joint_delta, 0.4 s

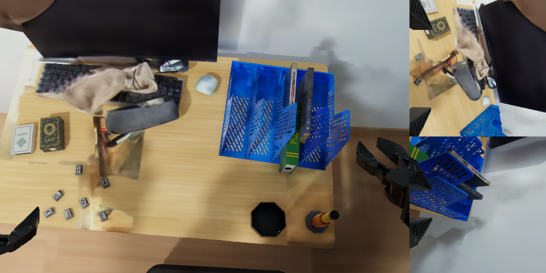R joints 10 -45 -36 -142 -92 77 -30, 436 -310 264, 76 19 -62, 27 -96 3, 42. L joints 37 25 81 -146 25 66 -72, 266 459 302, 76 -28 -59, -34 -94 0, 108. Camera 148 61 1071, 34 2 -94, 6 -100 0

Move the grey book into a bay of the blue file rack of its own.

R082208988688054269133499
